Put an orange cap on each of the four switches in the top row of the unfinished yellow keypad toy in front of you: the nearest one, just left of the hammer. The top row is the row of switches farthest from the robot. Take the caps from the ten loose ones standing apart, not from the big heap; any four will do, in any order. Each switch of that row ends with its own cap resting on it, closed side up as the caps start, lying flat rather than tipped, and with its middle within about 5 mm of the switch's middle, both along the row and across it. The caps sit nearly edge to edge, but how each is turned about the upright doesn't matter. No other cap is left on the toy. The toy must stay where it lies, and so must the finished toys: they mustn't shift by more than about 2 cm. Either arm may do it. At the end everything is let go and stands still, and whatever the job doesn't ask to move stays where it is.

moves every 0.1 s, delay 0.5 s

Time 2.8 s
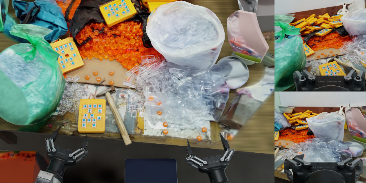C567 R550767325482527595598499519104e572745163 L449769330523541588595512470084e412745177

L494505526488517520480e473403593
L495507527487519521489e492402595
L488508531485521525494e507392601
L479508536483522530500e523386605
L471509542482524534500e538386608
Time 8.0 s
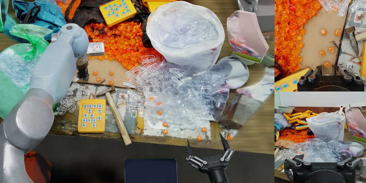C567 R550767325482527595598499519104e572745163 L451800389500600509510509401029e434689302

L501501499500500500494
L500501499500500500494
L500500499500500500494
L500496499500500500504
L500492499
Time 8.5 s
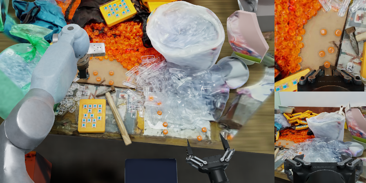C567 R550767325482527595598499519104e572745163 L451801389499600509510510401016e434689302

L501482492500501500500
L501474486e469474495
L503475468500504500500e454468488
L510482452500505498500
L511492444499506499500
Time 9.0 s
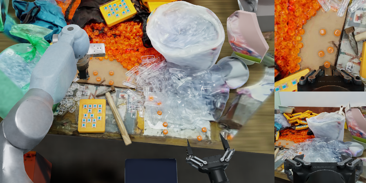C567 R550767325482527595598499519104e572745163 L451800389499600509509509401016e432687302

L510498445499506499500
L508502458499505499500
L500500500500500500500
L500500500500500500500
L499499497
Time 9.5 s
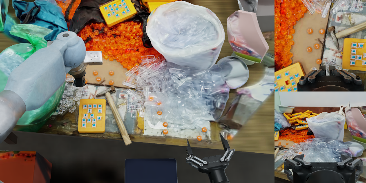C567 R550767325482527595598499519104e572745163 L450792375499600510506510401011e415676297

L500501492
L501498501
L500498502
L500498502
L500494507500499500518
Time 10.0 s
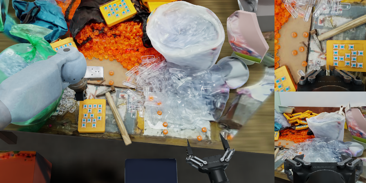C567 R550767325482527595598499519104e572745163 L452792364500600509503509400010e408672294

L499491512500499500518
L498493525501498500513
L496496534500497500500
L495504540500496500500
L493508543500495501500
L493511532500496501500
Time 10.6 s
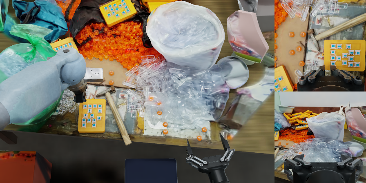C567 R550767325482527595598499519104e572745163 L452792364500600508503508400020e408672294

L494511523501496500500
L494509512
L498506505
L500502501
hold
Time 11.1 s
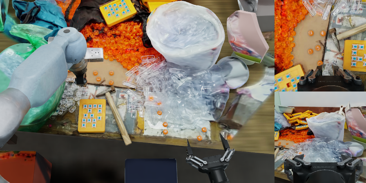C567 R550767325482527595598499519104e572745163 L451792381500600508507508401027e420678299

hold
hold
L501509498498500500500
L501518497
L500518498
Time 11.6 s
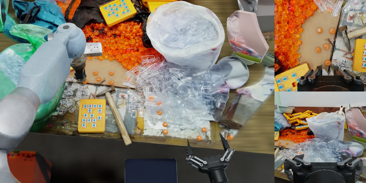C567 R550767325482527595598499519104e572745163 L449794386499600509510509401027e425683301

L498513499
L499506501
L500504500
L500502500
hold
L500501500500501500482
L500501500500501500482
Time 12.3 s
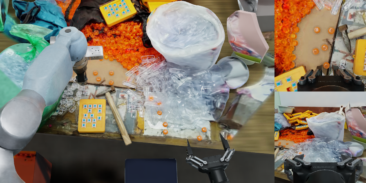C567 R550767325482527595598499519104e572745163 L450800385499600507510507401027e428687301

L499501500500500500487
L499500500500500500495
L499500500500500500495
L500500500500500500495
L500500500500500500504
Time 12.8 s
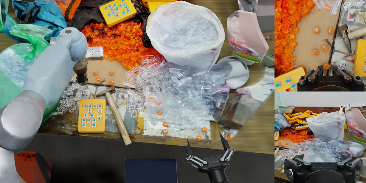C567 R550767325482527595598499519104e572745163 L450801385499600507509507401019e428687301

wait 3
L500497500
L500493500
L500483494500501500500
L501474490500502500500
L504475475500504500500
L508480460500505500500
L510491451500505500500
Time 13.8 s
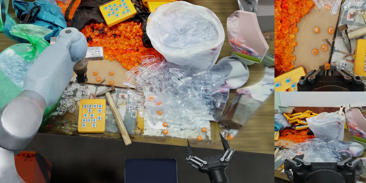C567 R550767325482527595598499519104e572745163 L450801384499600507509507401016e427686301

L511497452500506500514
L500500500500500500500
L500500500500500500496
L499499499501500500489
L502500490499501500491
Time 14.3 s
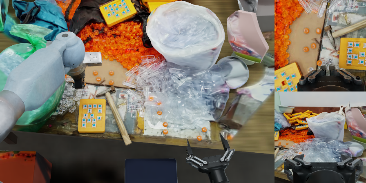C567 R550767325482527595598499519104e572745163 L450792373499600507506507400010e415676297

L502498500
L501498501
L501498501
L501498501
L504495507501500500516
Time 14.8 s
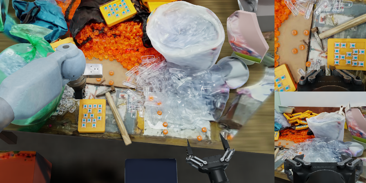C567 R550767325482527595598499519104e572745163 L451792366499600507504507400011e409673295

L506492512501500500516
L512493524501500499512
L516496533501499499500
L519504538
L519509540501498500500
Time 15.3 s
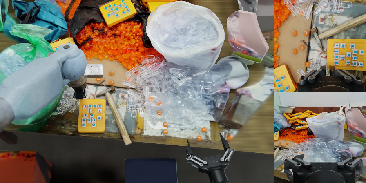C567 R550767325482527595598499519104e572745163 L451792366499600507504507400012e411673295

L513511532502497500500
L507511522502497500500
L502509511
L502506505
L500503501
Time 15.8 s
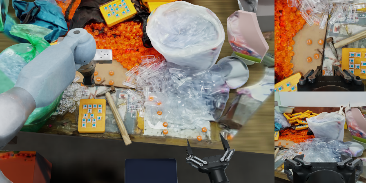C567 R550767325482527595598499519104e572745163 L459791380500600508503508400026e423677300

L499502500
L500502499
L500502499
L500502498
L500502498
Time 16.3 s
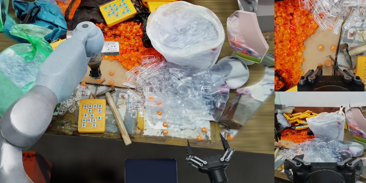C567 R550767325482527595598499519104e572745163 L463794388499599511506511401026e434684303

L500502499
hold
hold
hold
hold
L500507499
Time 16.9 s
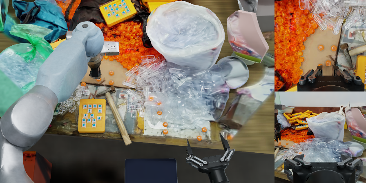C567 R550767325482527595598499519104e572745163 L463794388499599510506510401026e434684303

L499514498499500500500
L499515498
L498511500
L498506501
L499504500
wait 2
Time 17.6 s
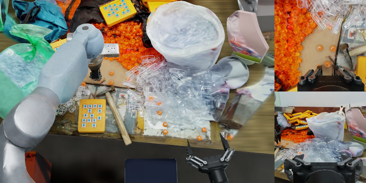C567 R550767325482527595598499519104e572745163 L463798387500600510506510401026e435687303

hold
hold
L499501500
L499502500
L499502500
